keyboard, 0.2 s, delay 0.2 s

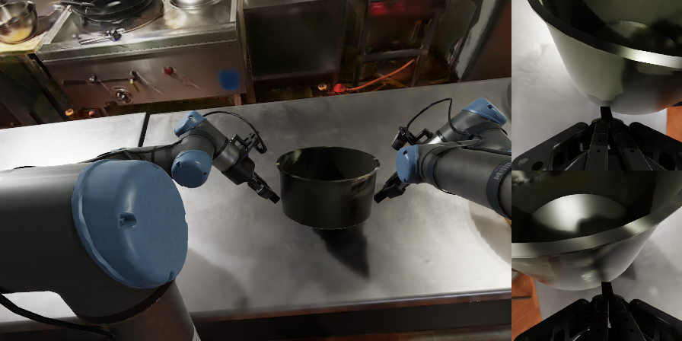R 249 744 476, -62 78 -13, 41 46 78, 0. L -25 742 491, 61 77 -19, 33 -46 -82, 0. Camera 827, -8 78 62, 99 10 0

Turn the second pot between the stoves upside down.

L> x1
